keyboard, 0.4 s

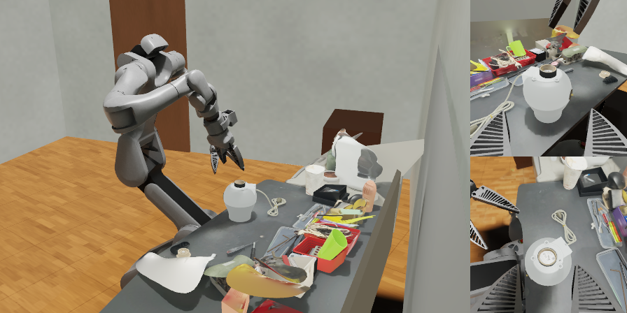R -10 638 1674, 30 88 36, 77 0 -64, 79. L -26 740 1854, 27 47 -84, -95 0 -31, 119. Camera 884, 0 34 94, 100 0 0

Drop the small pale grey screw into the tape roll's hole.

esc
